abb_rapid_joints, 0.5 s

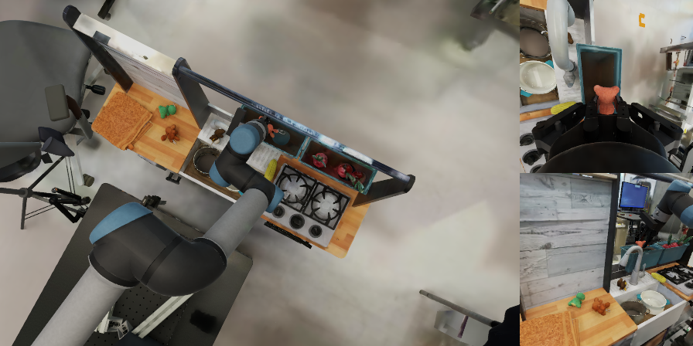R joints -189 -9 60 -165 -86 -99, 870 16 361, 40 0 -91, 91 2 40, 31. Camera 595 -127 1615, 10 6 -99, 48 -88 0
MoveAbsJ [-188.9,-8.7,59.8,-164.8,-86.0,-99.0], vmax, fine, tool0;
g_MoveTo 30.5;

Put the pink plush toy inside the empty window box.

MoveAbsJ [-188.9,-7.2,58.5,-164.6,-86.0,-99.1], vmax, fine, tool0;
g_MoveTo 0.0;
